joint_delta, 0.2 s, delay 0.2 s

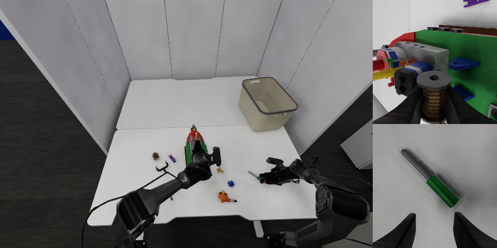R joints -21 98 -45 25 42 -33, 280 -336 51, 14 30 -94, -6 -95 -31, 40. L joints -53 106 -82 47 52 6, 372 18 207, 71 1 -71, -71 -7 -70, 22. Camera -45 70 929, 65 0 -76, -3 -100 -3

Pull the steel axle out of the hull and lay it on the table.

R435502529603517746501 L499505504511500478478
